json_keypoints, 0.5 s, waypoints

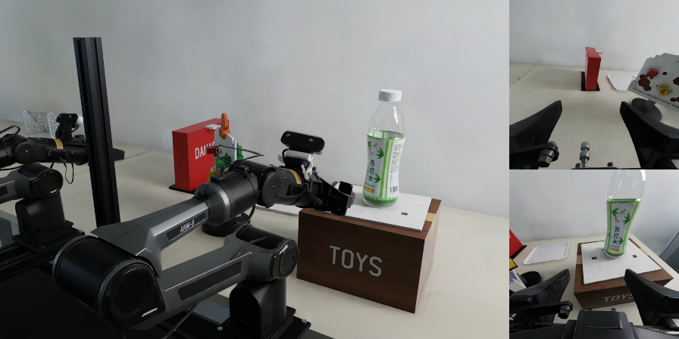R 186 -315 205, 94 -7 -34, -9 -100 -4, 100. L 178 289 185, 96 -6 -26, -4 -100 7, 100. Camera -507 -614 491, 79 52 -31, 55 -84 0
{"right": {"points": [73.4, -306.5, 245.7, 191.4, -255.5, 207.4, 180.7, -374.7, 203.0]}, "left": {"points": [62.0, 296.6, 215.8, 175.0, 229.5, 189.2, 180.4, 348.8, 180.3]}}

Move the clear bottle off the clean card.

{"right": {"points": [156.0, -343.7, 359.5, 272.2, -313.9, 299.6, 239.9, -429.3, 299.3]}}
